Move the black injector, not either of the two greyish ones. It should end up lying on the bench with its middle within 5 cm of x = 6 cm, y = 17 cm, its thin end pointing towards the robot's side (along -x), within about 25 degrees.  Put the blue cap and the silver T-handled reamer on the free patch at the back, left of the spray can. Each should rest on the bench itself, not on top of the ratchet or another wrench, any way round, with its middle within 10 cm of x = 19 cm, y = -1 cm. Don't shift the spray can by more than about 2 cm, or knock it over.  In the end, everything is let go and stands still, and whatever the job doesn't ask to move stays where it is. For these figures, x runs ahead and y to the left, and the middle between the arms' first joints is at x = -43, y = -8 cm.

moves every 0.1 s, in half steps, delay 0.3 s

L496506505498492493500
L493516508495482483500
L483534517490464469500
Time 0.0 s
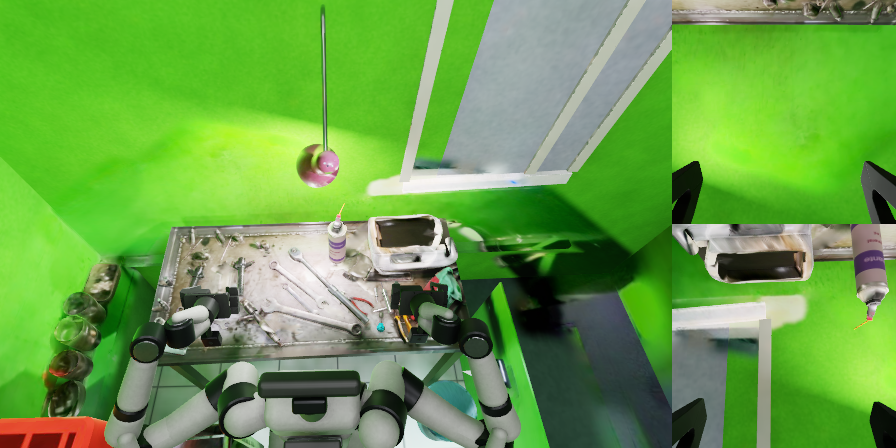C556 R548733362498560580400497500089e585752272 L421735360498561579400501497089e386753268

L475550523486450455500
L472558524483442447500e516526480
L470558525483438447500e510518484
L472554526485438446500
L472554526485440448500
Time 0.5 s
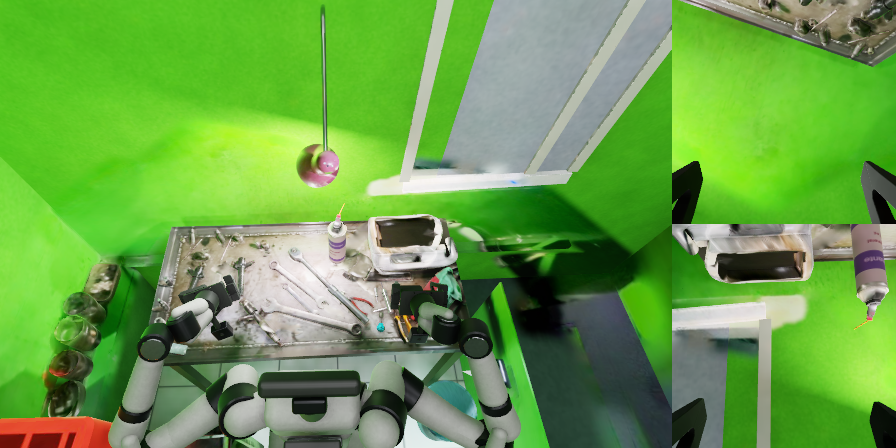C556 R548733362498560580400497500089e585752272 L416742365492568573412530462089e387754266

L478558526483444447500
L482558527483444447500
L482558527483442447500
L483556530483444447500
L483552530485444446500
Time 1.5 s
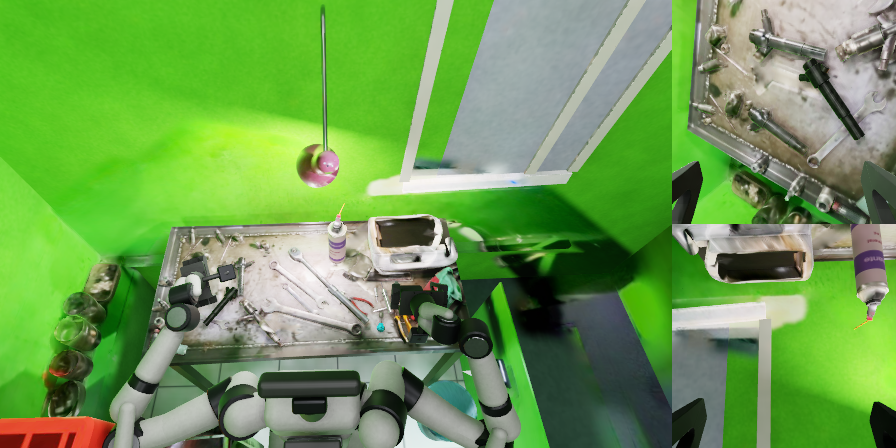C556 R548733362498560580400497500089e585752272 L402766380504588547535543417089e381748274

L484528528491454461500
L483520524493462468500
L489508517497476480500e497500520
L492506510498484487500e498504512
L500494506503494492500
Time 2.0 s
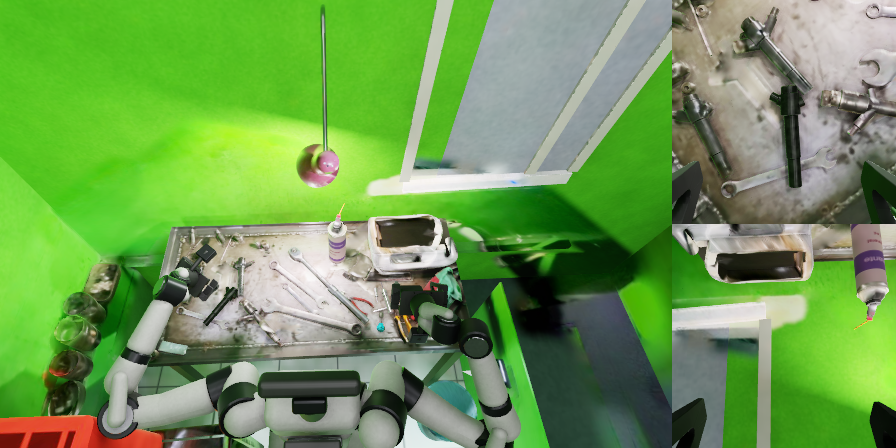C556 R548733362498560580400497500089e585752272 L396777388522588543584506446089e378742286

hold
hold
hold
L501520498498500499461
L501538498498502499461
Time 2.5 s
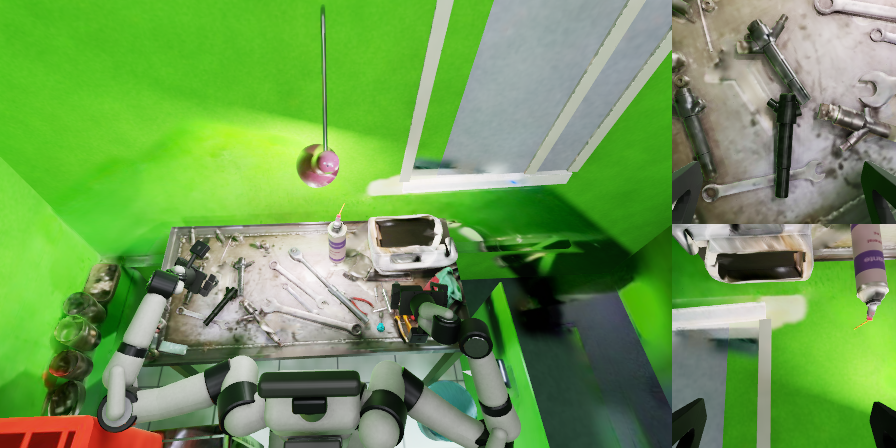C556 R548733362498560580400497500089e585752272 L395778389523587544587501452089e377742288

L499580496497502501475
L498612493495504502495
L498628489493504502500
L497624490495504502500
L498602493497504503500
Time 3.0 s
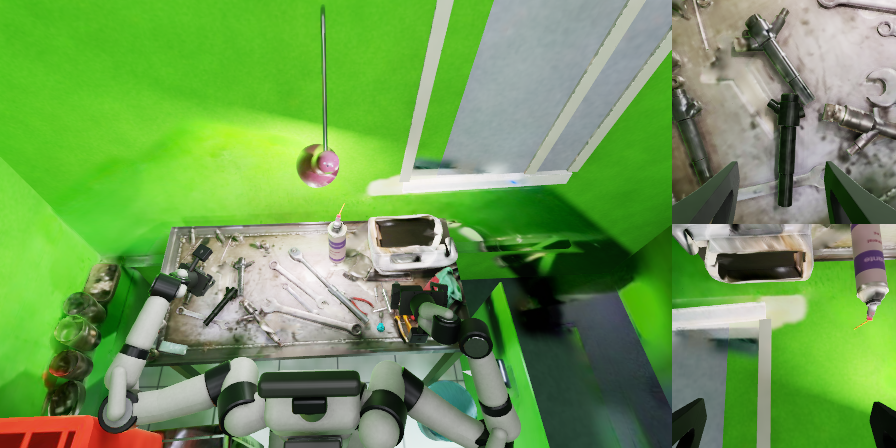C556 R548733362498560580400497500089e585752272 L395787389524587543587501450048e378743288

L498584493495504502500
L497554497
L498532499
L502514501
L501508498
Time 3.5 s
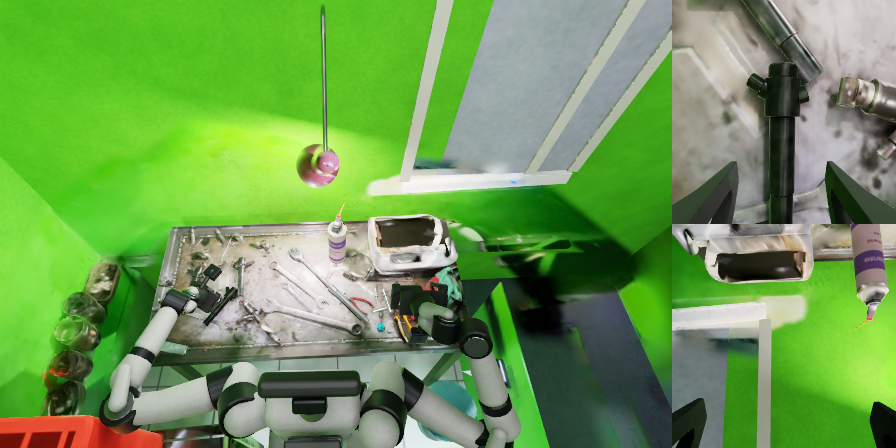C556 R548733362498560580400497500089e585752272 L395815387524589538585500447048e377744288

hold
hold
hold
hold
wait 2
L499502497e501504498
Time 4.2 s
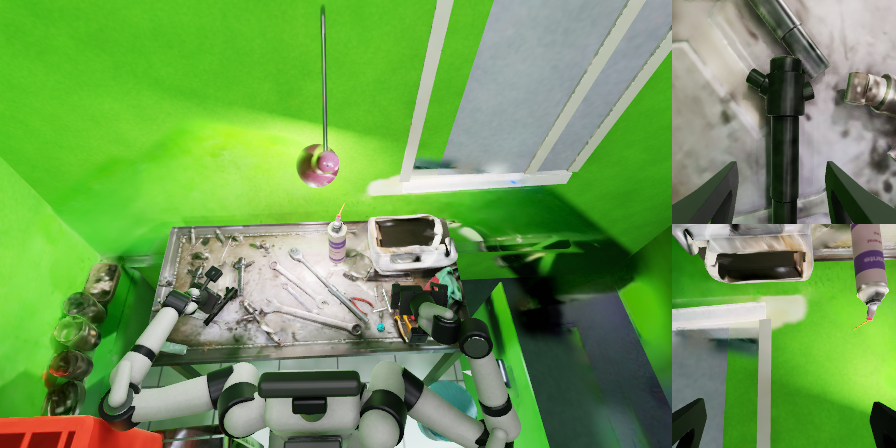C556 R548733362498560580400497500089e585752272 L395816388524589539585500447048e377743289

L491504495e501514490
L484508492502500501500e505528481
L481508493e510544472
L489512494503498497500e515556471
L498512499506498494500e520564473
L508510507508500494500e526568480
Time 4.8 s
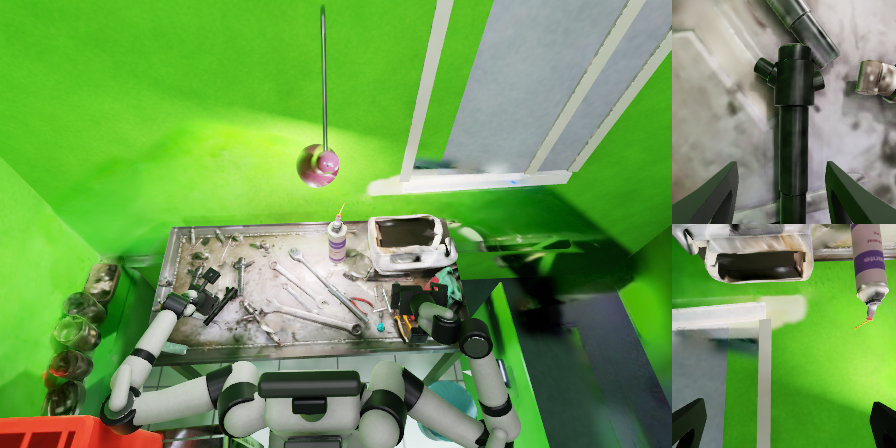C556 R548733362498560580400497500089e585752272 L391818386523589539585502447048e378747287

L519512511506500494500e532568488
L528506516505500491500e533566497
L528496523506500494500e533556503
L528494523506500494500e528544506
L522496516504502495500e517526506
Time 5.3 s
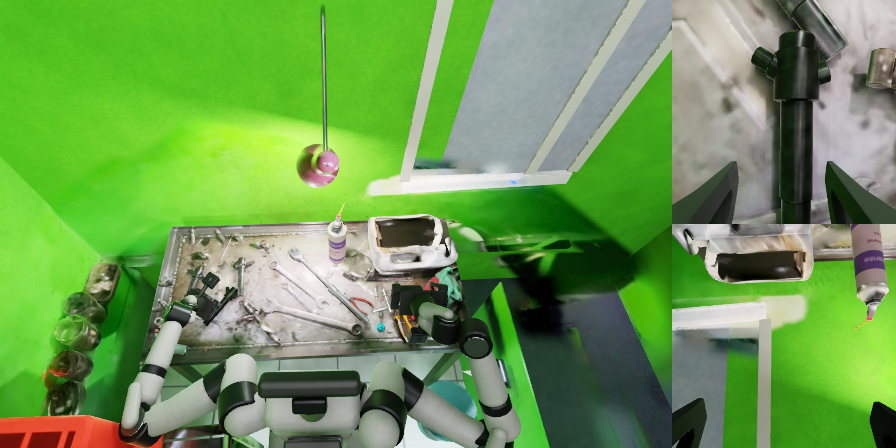C556 R548733362498560580400497500089e585752272 L392823387526587542585501447048e383762283

L510496508e508512503
L503496503
hold
hold
hold
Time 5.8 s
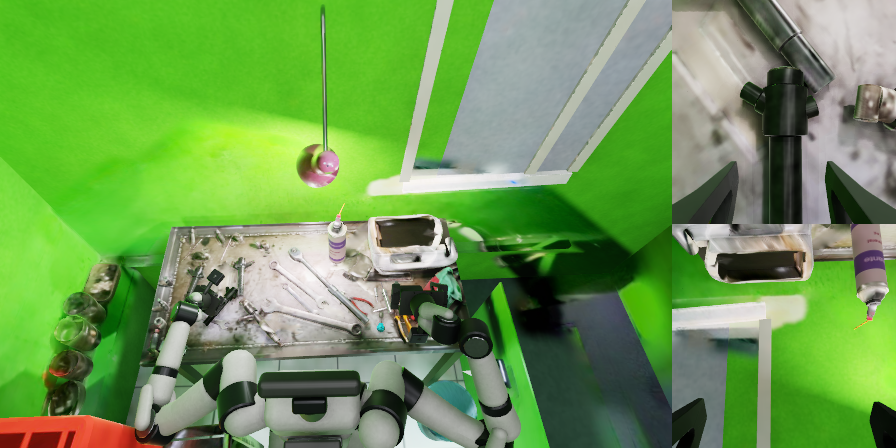C556 R548733362498560580400497500089e585752272 L396823390528585544584501446048e388769284

hold
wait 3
L501510498492500504500
L501520498486500510500
L499530502490500509500
L489534507497498508500
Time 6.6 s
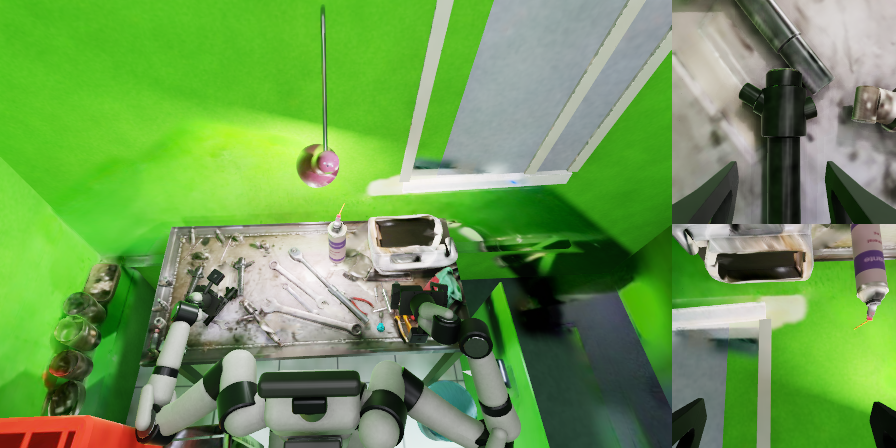C556 R548733362498560580400497500089e585752272 L397824390528586543584499446048e388769284

L490538503
L497532501
L497522503
L497516503
L497508503
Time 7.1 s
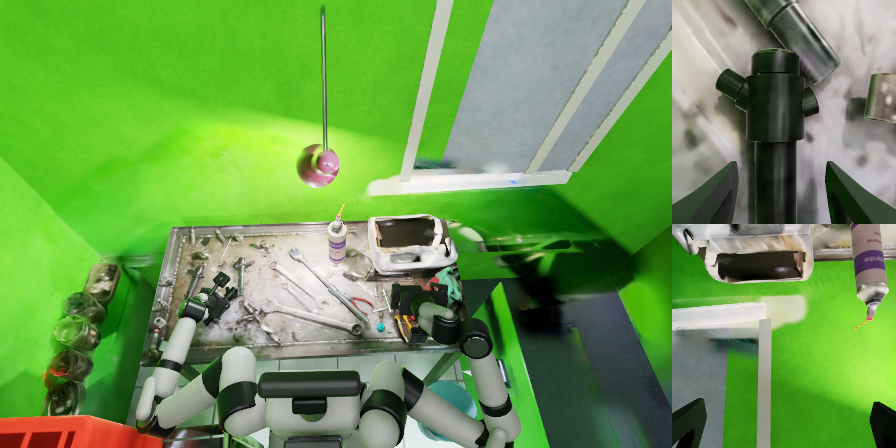C556 R548733362498560580400497500089e585752272 L397831389524589537584500446048e387768288

L497502503
hold
hold
hold
hold
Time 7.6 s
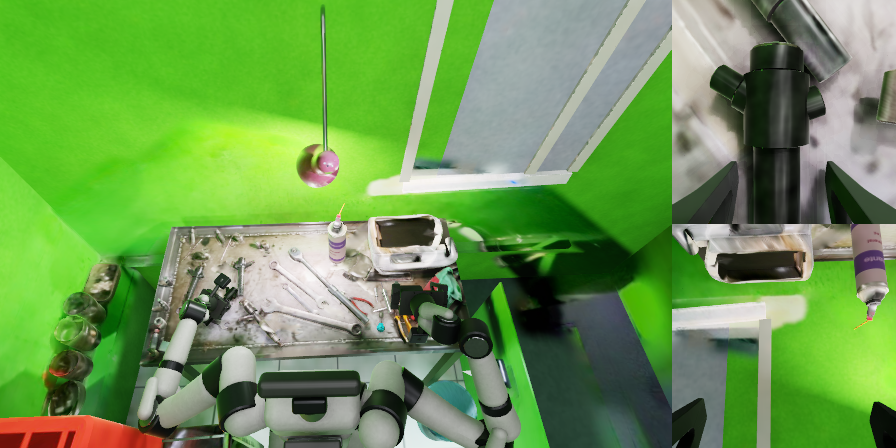C556 R548733362498560580400497500089e585752272 L397834390524589538584500446048e388769288

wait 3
L500502500500500500460
L500500500500500500460
L500500500500500500474
L500500500500500500486
L500500500500500500486
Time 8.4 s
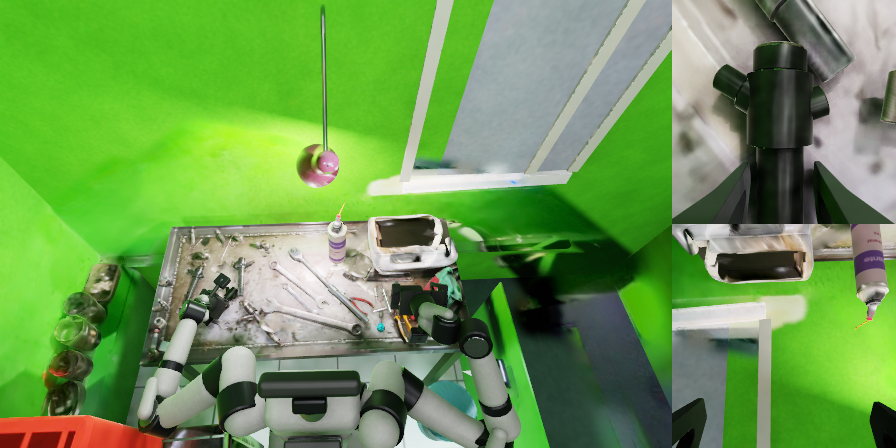C556 R548733362498560580400497500089e585752272 L397834390524589538584500446023e388769288

L500500500500500500486
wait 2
L500488500
L498476499
L497448501500498500490
L498420506502496501490
L525412526506476500490
L552422540507456498490
L593450565511452493490
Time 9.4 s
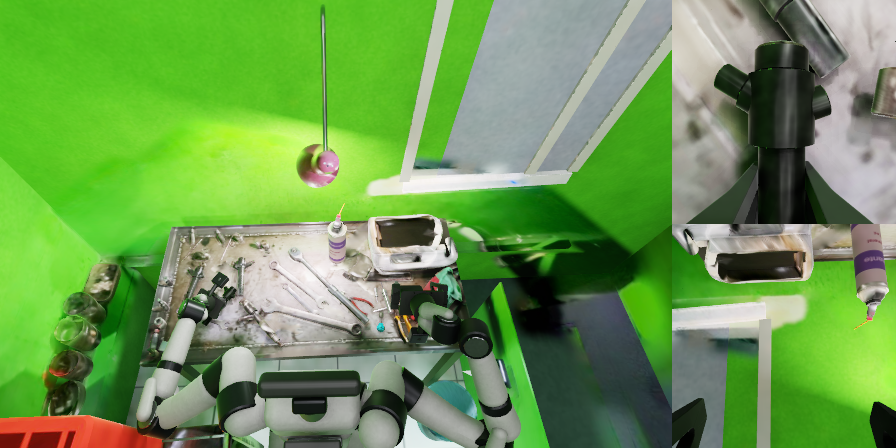C556 R548733362498560580400497500089e585752272 L396826390523589539586500449023e391772290

L605468587515456495490
L605476591515456495490
L597478586513456494490
L574500565510468495490
L558522544506480494490
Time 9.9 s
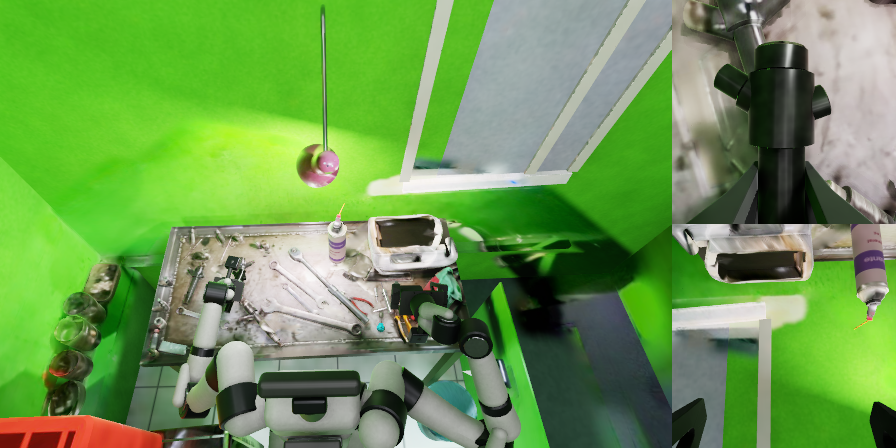C556 R548733362498560580400497500089e585752272 L414819403504588548599503487023e409785302

L520528520503490497490
L504522506
L501504504
L501496504
L500492506
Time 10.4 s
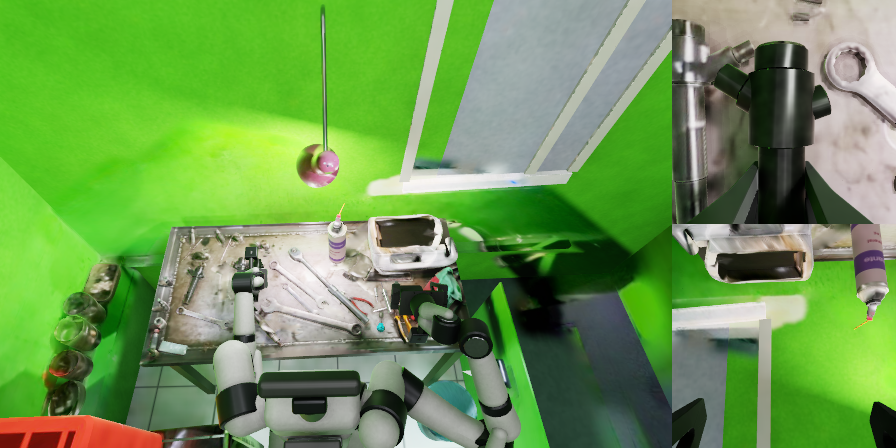C556 R548733362498560580400497500089e585752272 L425824412498586551600500504023e432792312

L498492506
L498490506
L498488506
L500490506
L500488506
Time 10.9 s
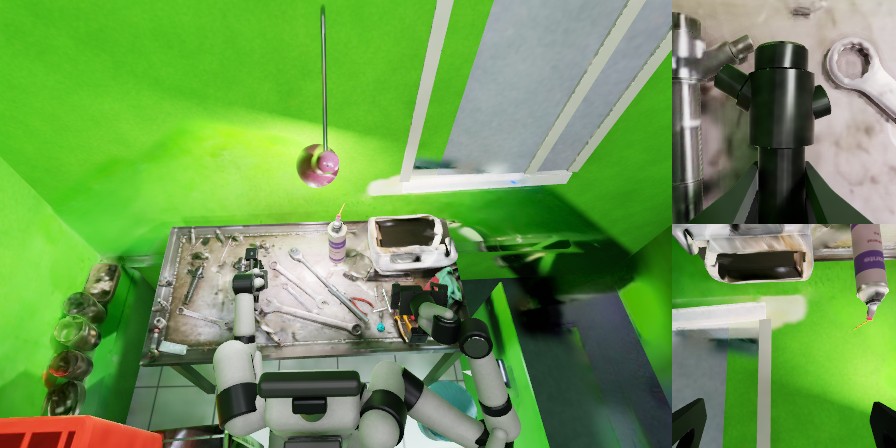C556 R548733362498560580400497500089e585752272 L425825411498586551600500505023e432793311

L500488506
L498490506
L498490506
L498490506
L500488506
L499506508
L497522509
L499538504
L498542499
L500530500
L497518501
L499504502
hold
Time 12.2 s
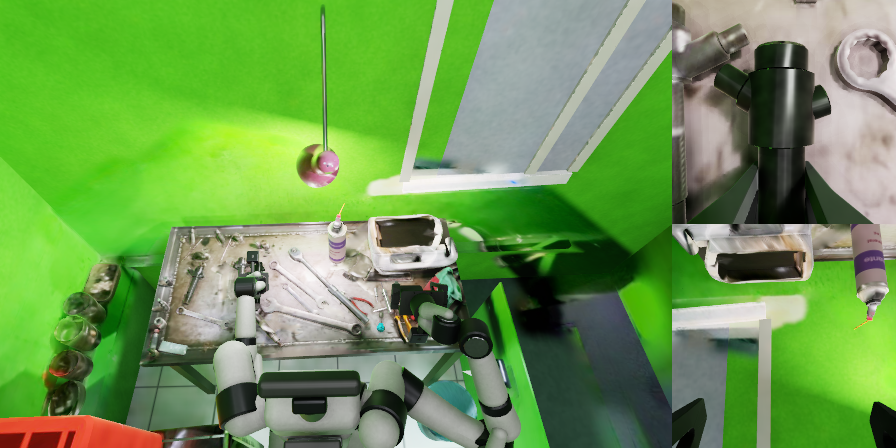C556 R548733362498560580400497500089e585752272 L425833412498586552600500505023e432793310

hold
hold
L500500500500500500518
L500500500500500500518
L500498500500500500515
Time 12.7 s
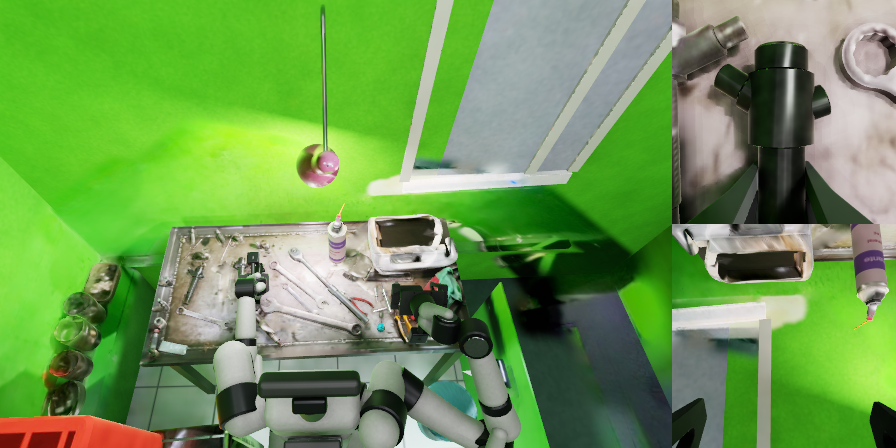C556 R548733362498560580400497500089e585752272 L425834413498585552600500505023e432793310

hold
L501488498
L501480498
L501454498503504499500
L501434498503508499500
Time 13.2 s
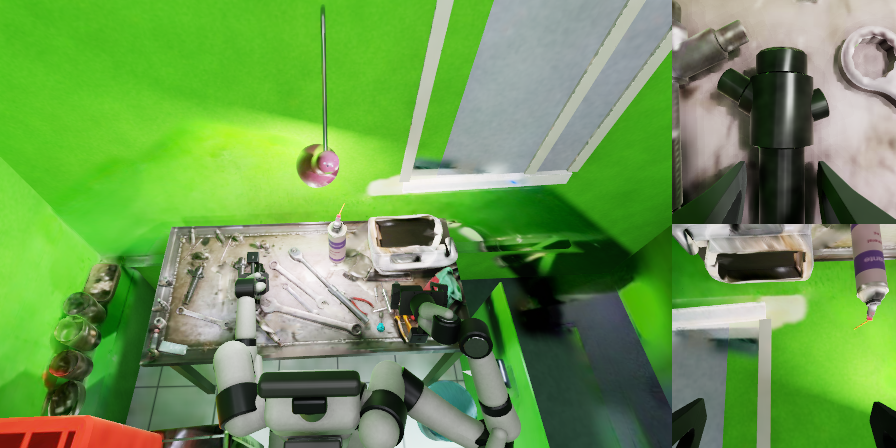C556 R548733362498560580400497500089e585752272 L425833413497585553600500505039e431793310

L492412493512530496500
L484398486522548491500
L458408464525554494500
L454426450525556496500
L453444436520556497500
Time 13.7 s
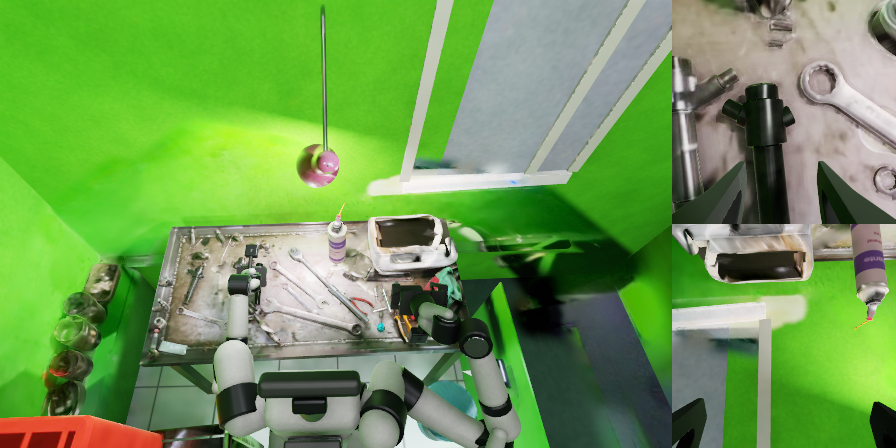C556 R548733362498560580400497500089e585752272 L426812413513578561599496484039e420789306

L457446436519554494500
L466458445515544495500
L476472455508534494500e469468451
L486486469504522495500e479476469
L483492481503512499500
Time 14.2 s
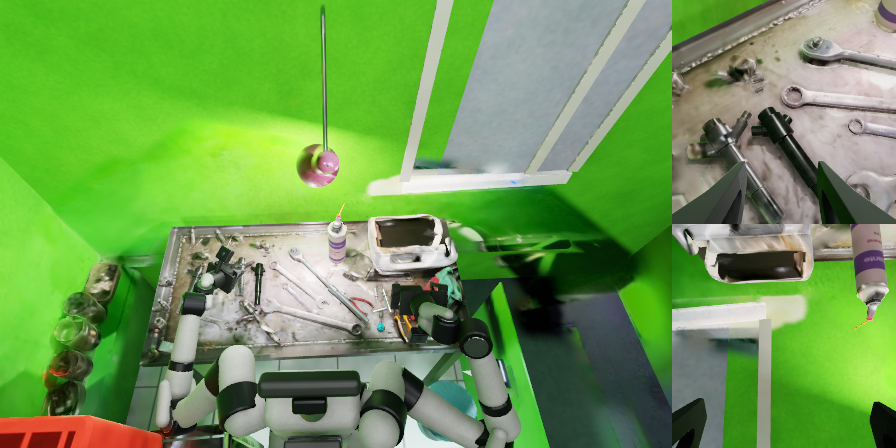C556 R548733362498560580400497500089e585752272 L415792403545562565582500443039e396778289

L496500488499506497500
L494504494
L497506497
L496504499
L497504497
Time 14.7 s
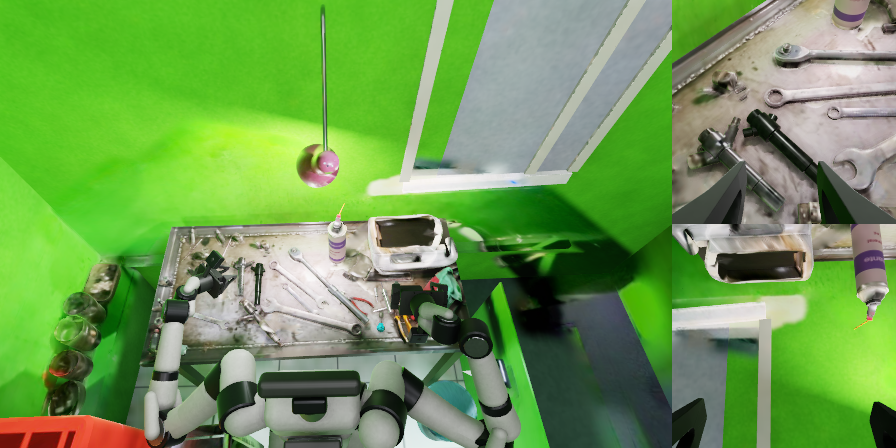C556 R548733362498560580400497500089e585752272 L413788398556557560572502431039e392774282

L494504498
L497504497
L497504497
L497504497
L497504497
L497504497
L496504499
L498504499
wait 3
Re500500500
R503500503e501500504
R506500508499500504500e504500508
R508498513498500506500e504500512
R514494515497500508500e507498517
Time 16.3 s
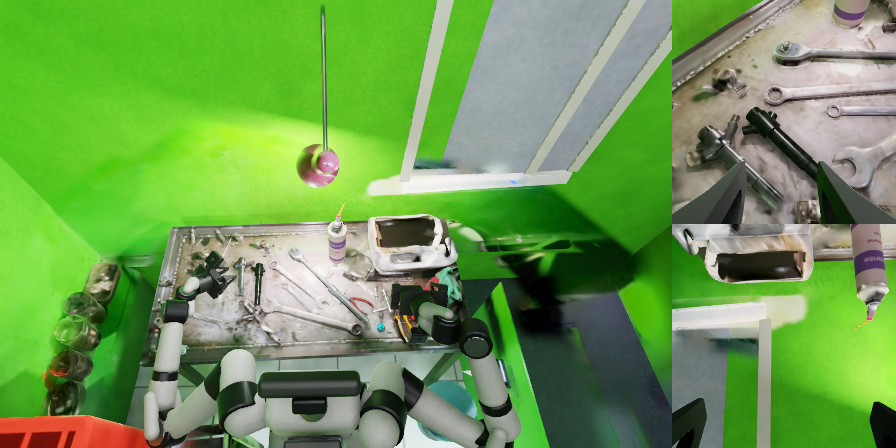C556 R547733362498560580400497499089e586752273 L412788398556558559572501431039e392774282

R516494521497500508500e507498522
R519496524495500507500e508498524
R520498526495500507500e508498526
R520498528495500509500e508496531
R518500532493498508500e509494533
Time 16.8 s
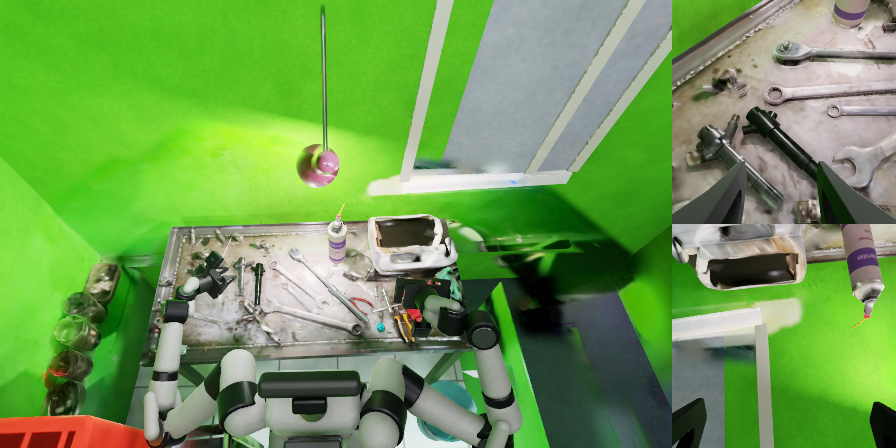C556 R550734366492563577401489499089e587752277 L412788398556558559572501431039e392774282

R521500535493498508500e511492536
R521502537491498507500e510490538
R518506538489498507500e509488539
R516508540489498507500e509486539
R513512541489496507500e507484539
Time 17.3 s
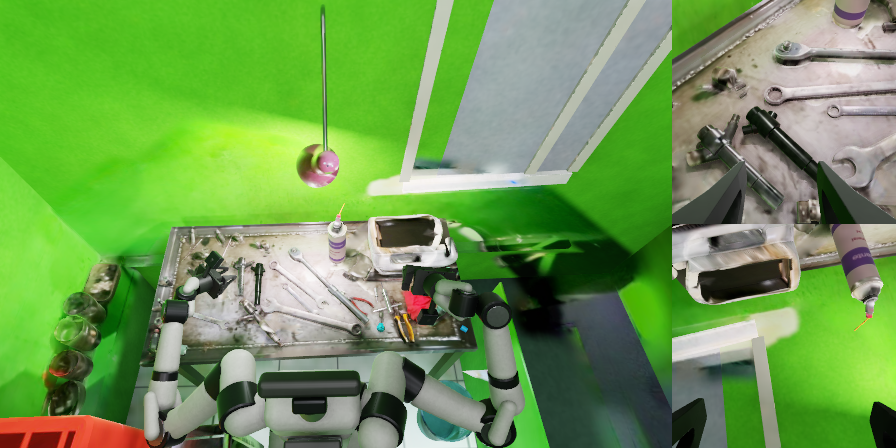C556 R554735374484568572402478498089e589751285 L412788398556558559572501431039e392774282

R511516540485496505500e507482541
R507518539484496503500e506480543
R506518536485496501500e505478540
R504520536485496501500e505476538
R503526533483496500500e504474537
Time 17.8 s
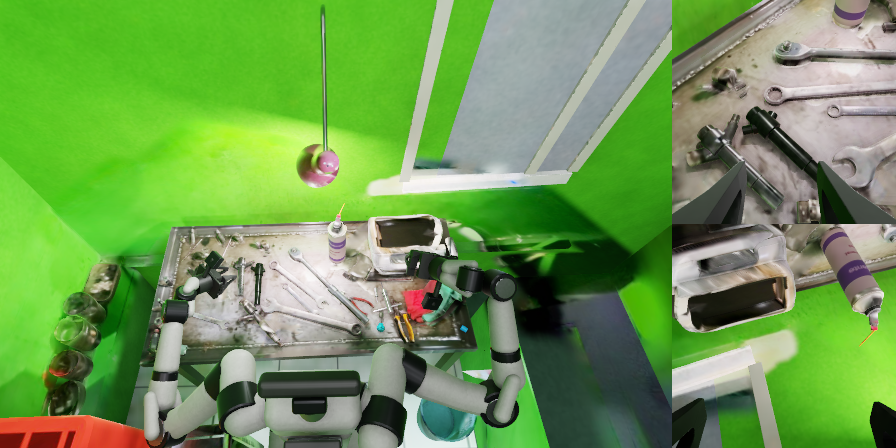C556 R556740384476575562404471498089e591749294 L412788398556558559572501431039e392774282

R503530529482496498500e502472537
R502532524481496495500e500470534
R500534519481494493500e501468532
R501534515481494493500e500466530
R501536509480494491500e499466527
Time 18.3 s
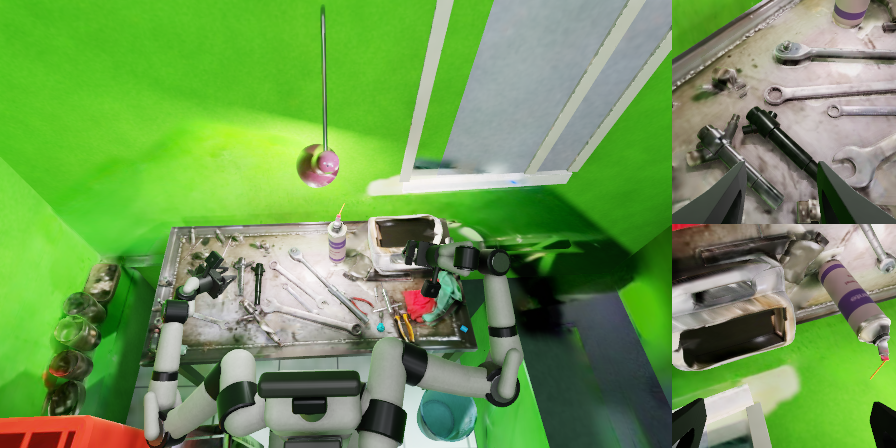C556 R555749391471584546405468500089e592743303 L412788398556558559572501431039e392774282

R503538503479496488500e498466525
R504536499481496489500e496466522
R508536494481496487500e496466518
R510538489480494484500e496466516
R512536483482494485500e495466513
